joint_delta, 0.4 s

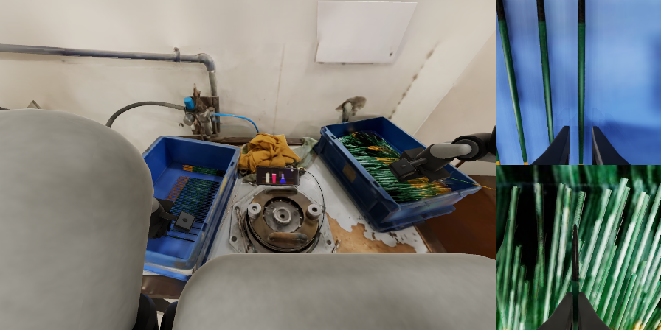R joints -39 91 -49 -104 -10 -13 -53, 432 -421 115, 15 5 -99, 95 26 16, 3. L joints -42 93 -76 -130 -17 18 -47, 301 301 37, -1 -2 -100, -98 21 1, 13. Torso joints 679. Base. Camera 62 61 561, 70 0 -72, 0 -100 0

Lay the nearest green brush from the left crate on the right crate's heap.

R509488500500487509504517 L500499500500499501503501 B500500500
